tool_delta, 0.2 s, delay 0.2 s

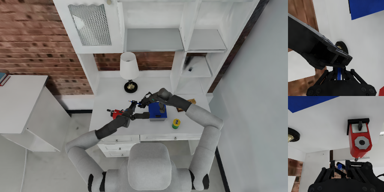R -22 996 614, -61 77 18, -30 -1 -95, 23. L -52 997 628, 26 50 82, -15 86 -48, 7. Camera 1195, 1 82 57, 100 -1 0

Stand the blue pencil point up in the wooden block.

R497498452501499523501 L500500500500500500493
